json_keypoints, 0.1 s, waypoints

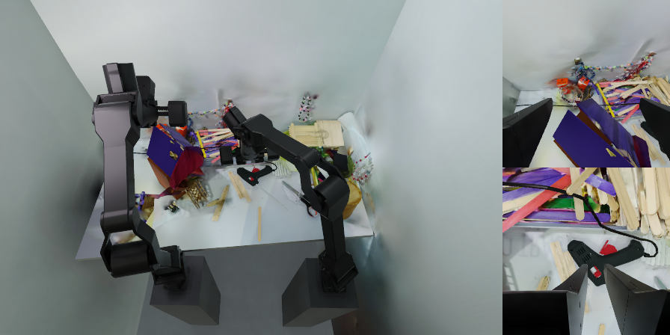R 363 26 106, 29 4 -96, 16 -99 1, 16. L 351 270 339, 75 -2 -66, -1 -100 2, 86. Camera -178 23 863, 56 -1 -83, 1 -100 2
{"right": {"points": [328.6, 21.7, 220.9, 360.1, 44.1, 105.9, 365.8, 8.2, 106.2]}, "left": {"points": [260.7, 272.5, 418.0, 350.3, 216.8, 340.0, 351.3, 322.8, 337.6]}}

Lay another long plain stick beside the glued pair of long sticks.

{"right": {"points": [412.3, -5.2, 242.0, 443.5, 17.6, 127.0, 449.7, -18.2, 127.3]}, "left": {"points": [260.4, 272.1, 418.2, 350.0, 216.9, 339.9, 350.9, 322.9, 338.0]}}
